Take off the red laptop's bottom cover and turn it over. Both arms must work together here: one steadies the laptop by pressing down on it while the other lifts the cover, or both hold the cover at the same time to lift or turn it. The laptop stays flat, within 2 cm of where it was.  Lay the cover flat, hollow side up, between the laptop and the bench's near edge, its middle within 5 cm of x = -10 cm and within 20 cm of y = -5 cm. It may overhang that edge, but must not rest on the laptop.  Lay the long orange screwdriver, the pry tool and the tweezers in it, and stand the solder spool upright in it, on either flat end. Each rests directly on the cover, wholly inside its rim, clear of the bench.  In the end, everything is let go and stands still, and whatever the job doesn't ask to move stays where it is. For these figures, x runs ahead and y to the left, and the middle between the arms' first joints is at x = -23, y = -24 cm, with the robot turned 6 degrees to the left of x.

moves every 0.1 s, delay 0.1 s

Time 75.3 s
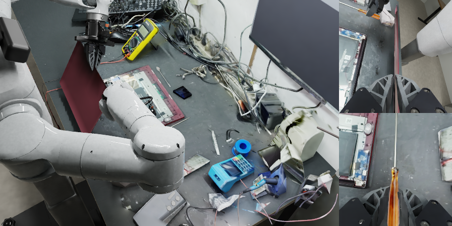C550 R478728409522597514555499416018e494633335 L430693465488570430424448461003e362629503

L490513496498500504500
L490513495498500504500e503496500
L491514496498500503500e503495500
L493514498
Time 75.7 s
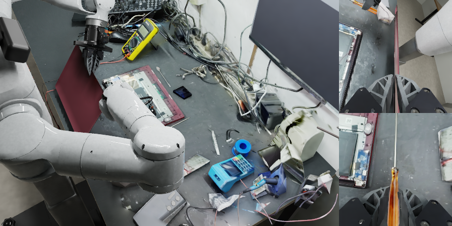C550 R478728409522597514555499416018e494633335 L427698464486568428427444462003e362629503

L494514497
L495511497
L498511499
L501513501
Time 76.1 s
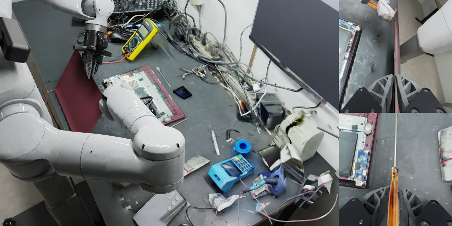C550 R478728409522597514555499416018e494633335 L426703463485568428427444462003e363629503

L502515501e514494501
L500510500e511493501
L498512502
L499516503
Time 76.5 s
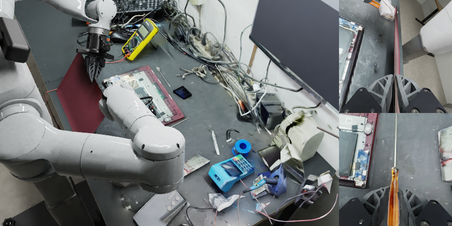C550 R478728409522597514555499416018e494633335 L428706464486567427426444462004e367627503

L499518502500500502506
L497514501
L496514500500500502506
L497517501
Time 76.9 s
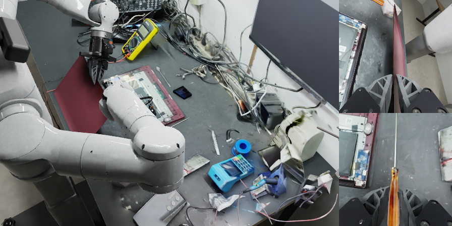C550 R478728409522597514555499416018e494633335 L430711465486567427426444462006e371627504

L497518501e515498500
L497514500500501502506e513496500
L495514501
L496516501
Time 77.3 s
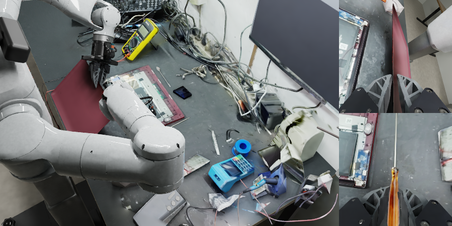C550 R478728409522597514555499416018e494633335 L431715465486567427426444462008e375627504

L496518500500500502506
L496514500
L496513500500500502506
L498515500
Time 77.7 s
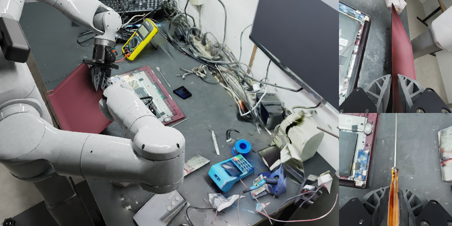C550 R478728409522597514555499416018e494633335 L430720465485567427427443462010e378629504

L497517500
L497512500500500501506
L497513500e508500499
L498515500e510501499
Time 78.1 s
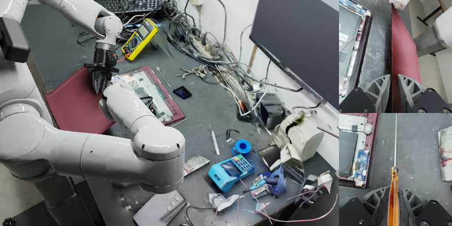C550 R478728409522597514555499416018e494633335 L431725465485567427427443462012e380630504

L497517501501500501506
L496513501
L496513500500500501506
L496515500
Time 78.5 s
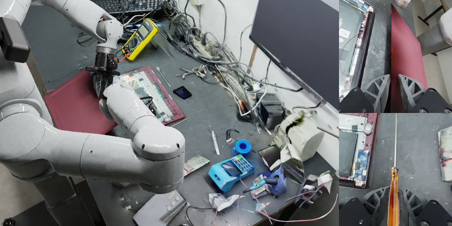C550 R478728409522597514555499416018e494633335 L431730465485567428427443462014e384631504

L496516500
L497516500500500501506
L497517500
L496511499
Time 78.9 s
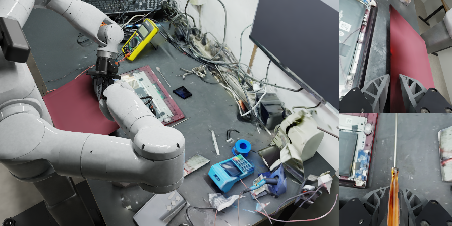C550 R478728409522597514555499416018e494633335 L431736465485567427427443462016e386634503

L496509499500500501506
L497511500
L497513500
L497513499
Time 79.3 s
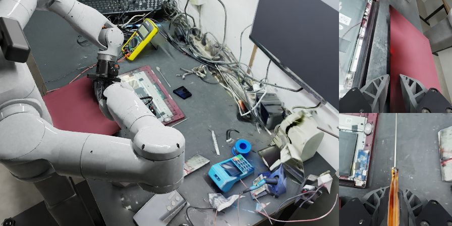C550 R478728409522597514555499416018e494633335 L431739465485567427427443462017e388636503

L497508499500501501514
L496504499
L497501500
L499503501501499500494
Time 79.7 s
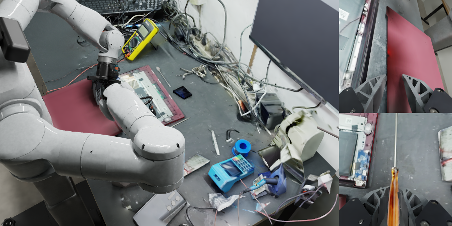C550 R478728409522597514555499416018e494633335 L430741465484567427427442463027e389637503

L499503501501499500495
L498502500
L497502500
L497501500
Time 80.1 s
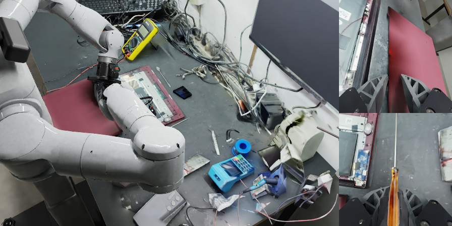C550 R478728409522597514555499416018e494633335 L430742465485567427427443462022e389637503

L497501500
L500499502
L503496503
L508486505
L512477506
L519467510505502497500
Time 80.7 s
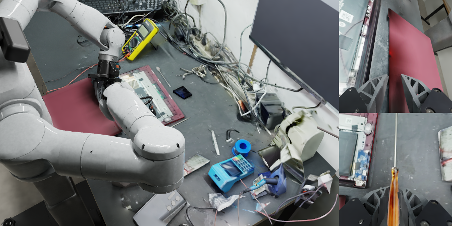C550 R478727409522597514555499416018e494633335 L431738467484567428428442462022e389635503

L522461513509503496500
L526455514511503495500
L525455515513504495500
L526454515513504495500
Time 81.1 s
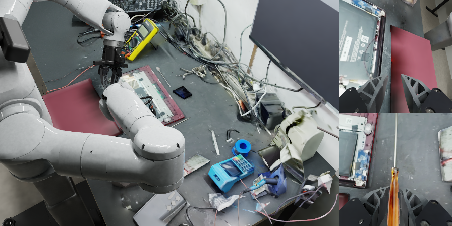C550 R478727409522597514555499416018e494633335 L440723472485577439424451457022e387625502

L526453515513504494500
L526453515513504494500
L526453514513504495500
L526454515514504495500
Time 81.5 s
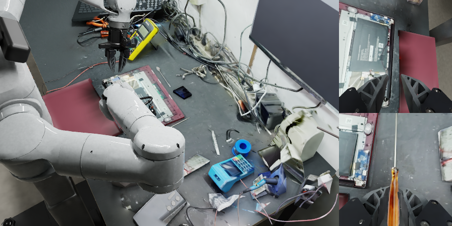C550 R478727409522597514555499416018e494633335 L450705479488589455419465453022e387614500

L526453516514504495500
L516471509508503496500
L506490502
hold
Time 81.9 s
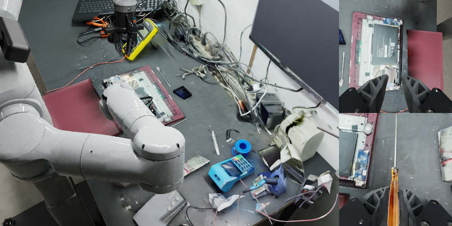C550 R478727409522597514555499416018e494633335 L458692483491595470415477453022e389606496

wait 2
L503502503e503501500
L511510511502499500500e512504499
L520522521505499500500e524509498
L528533529508500499500e533515497
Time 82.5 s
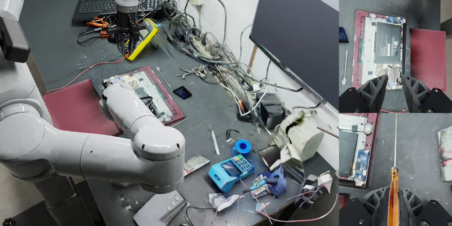C550 R478727409522597514555499416018e494633335 L461694487492596472415478452022e392607496

L534542533509500499500e540522495
L537549532510501499500e545529492
L538554529510502498500e545535489
L537556523509503498500e542540487
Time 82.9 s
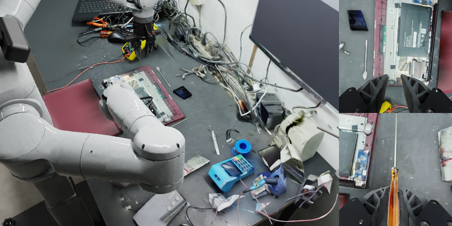C550 R478727409522597514555499416018e494633335 L476712500494599486414488451022e408616493

L534555516508503498500e538543484
L530552508506504497500e532542483
L524545503505504497500e524537484
L516535499503503498500e517530486
